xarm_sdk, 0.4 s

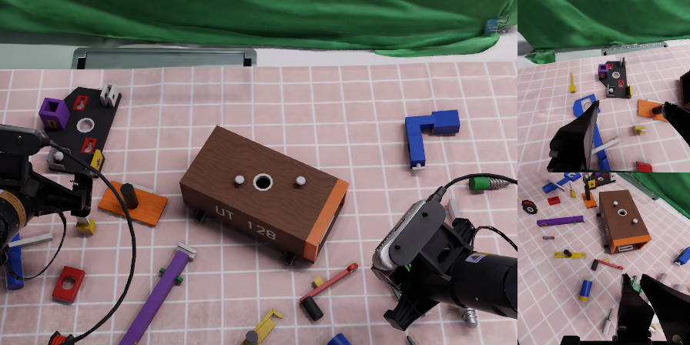R 303 -131 118, 43 48 -76, 79 -61 6, 26. L 422 299 113, 77 -4 -64, -11 -99 -7, 99. Camera -1 14 861, 49 1 -87, 3 -100 0
right.set_servo_cartesian([302.9, -131.0, 118.4, 175.5, -40.1, 54.9])
right.set_gripper_position(222)
left.set_servo_cartesian([422.4, 299.4, 112.8, -174.0, -50.0, -11.1])
left.set_gripper_position(844)

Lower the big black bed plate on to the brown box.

right.set_servo_cartesian([320.7, -98.3, 89.0, 178.6, -38.6, 60.7])
right.set_gripper_position(215)
left.set_servo_cartesian([447.4, 299.8, 77.8, -178.4, -46.8, -9.3])
